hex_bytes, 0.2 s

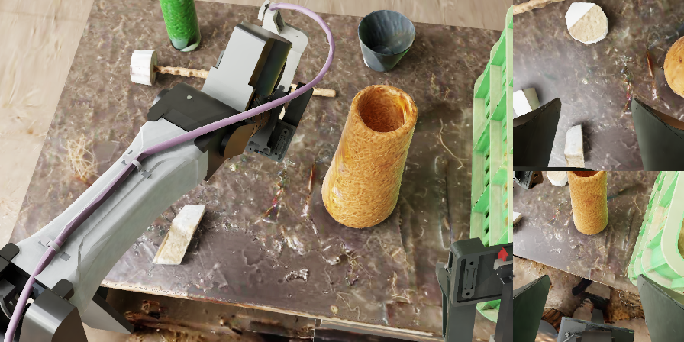R 189 500 152, -13 50 85, 99 0 16, 87. L -26 699 410, 19 76 62, 90 12 -42, 70. Camera 868, -3 90 44, 100 3 0

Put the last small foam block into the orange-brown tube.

80080080080080080000073D7798A981D70B79E2DC
